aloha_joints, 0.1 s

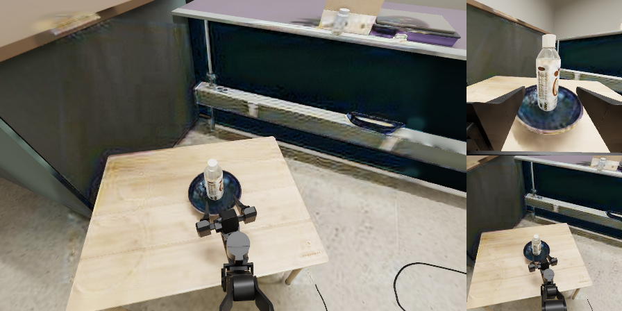R joints -1 111 31 79 -15 0, 453 40 124, 97 25 1, 25 -97 1, 86. Camera 122 29 738, 65 -5 -76, -5 -100 2
[-0.010, 1.930, 0.549, 1.387, -0.261, -0.005, 1.00]

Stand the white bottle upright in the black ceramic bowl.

done
